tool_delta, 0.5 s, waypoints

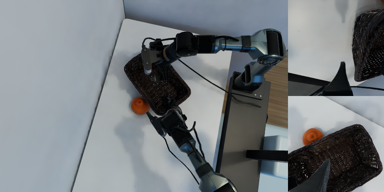R 27 834 317, -44 90 2, -17 -11 98, 100. L 125 943 164, 16 91 37, -58 -22 79, 61. Camera 1066, -1 97 23, 100 1 0

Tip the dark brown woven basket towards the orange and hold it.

R505504497499503500500 L494503500498498499499
